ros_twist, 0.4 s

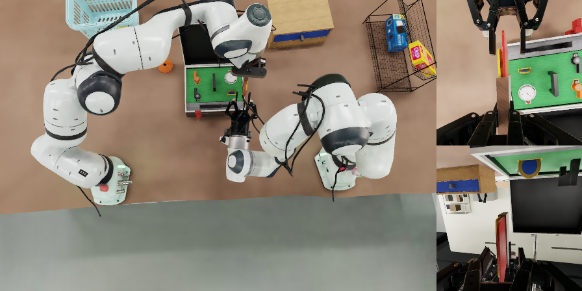R 253 -102 208, 97 -16 16, 16 99 2, 47. L 345 -121 252, 7 -1 -100, 16 99 0, 17. Camera -156 16 1217, 20 0 -98, -6 -100 -1

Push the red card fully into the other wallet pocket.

right_twist: {linear: {x: 0.057, y: -0.008, z: 0.023}, angular: {x: 0.00, y: 0.01, z: -0.01}}
right_gripper: {position: 0.063}
left_twist: {linear: {x: 0.003, y: -0.002, z: 0.000}, angular: {x: 0.00, y: 0.00, z: 0.00}}
left_gripper: {position: 0.000}
